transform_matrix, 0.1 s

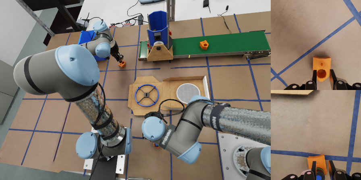R 75 64 76, 0 0 -100, 11 -99 0, 24. L 594 358 73, 0 0 -100, 59 81 0, 25. Camera -2 2 859, 40 24 -89, 9 -97 -22
right matrix: 0.994 0.106 0.000 0.075 0.106 -0.994 0.000 0.064 0.000 0.000 -1.000 0.076; gripper: 0.024
left matrix: -0.807 0.590 -0.005 0.594 0.590 0.807 0.000 0.358 0.004 -0.003 -1.000 0.073; gripper: 0.025

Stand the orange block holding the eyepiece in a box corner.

right matrix: 0.971 0.237 0.000 0.056 0.237 -0.971 0.000 0.072 0.000 0.000 -1.000 0.073
left matrix: -0.808 0.589 -0.005 0.594 0.589 0.808 0.000 0.358 0.004 -0.003 -1.000 0.073; gripper: 0.024
